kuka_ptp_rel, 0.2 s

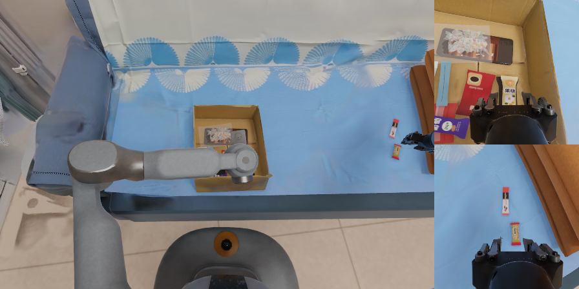R joints -114 -31 37 66 141 -39 9, 522 -668 115, 32 -16 -93, -46 -89 0, 43. L joints 158 73 -106 -97 -154 -4 -65, 491 -82 59, 37 -16 -92, 5 -98 19, 49. Camera 147 7 966, 41 2 -91, 1 -100 -2

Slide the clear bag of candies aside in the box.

R: GRIP(43.2)
L: PTP_REL {A1 -1.49, A2 -0.64, A3 -1.12, A4 -0.72, A5 -1.36, A6 0.64, A7 -1.39}
L: GRIP(52.2)
